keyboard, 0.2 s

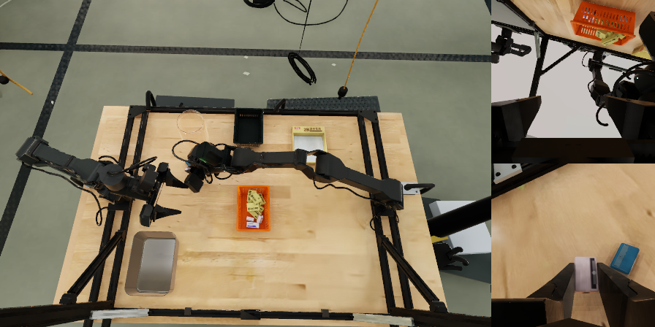R -196 971 400, -77 62 14, 34 23 91, 16. L -181 808 242, 96 21 -17, 12 25 96, 80. Camera 1009, 0 92 40, 100 0 0

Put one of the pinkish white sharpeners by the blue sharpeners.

R> a4 f6 s1 j1 x16
